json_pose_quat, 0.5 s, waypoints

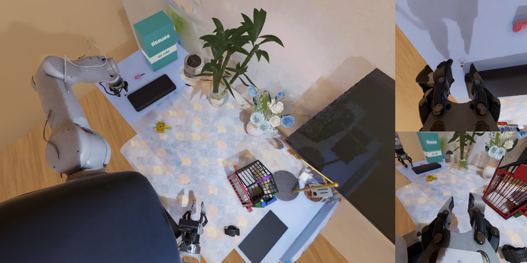R 237 3 173, 55 83 -9, 83 -55 5, 34. L 89 756 36, 0 15 -99, 100 2 0, 36. Camera 230 -11 1020, 15 33 -93, 91 -41 0
{"right": {"position": [0.237, 0.003, 0.173], "rotation": [0.301, -0.644, -0.365, -0.601], "gripper": 0.034}, "left": {"position": [0.089, 0.756, 0.036], "rotation": [0.053, -0.696, -0.714, -0.053], "gripper": 0.036}}

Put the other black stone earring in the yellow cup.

{"right": {"rotation": [0.302, -0.643, -0.369, -0.599]}, "left": {"position": [0.088, 0.760, 0.026], "rotation": [0.054, -0.696, -0.714, -0.053]}}
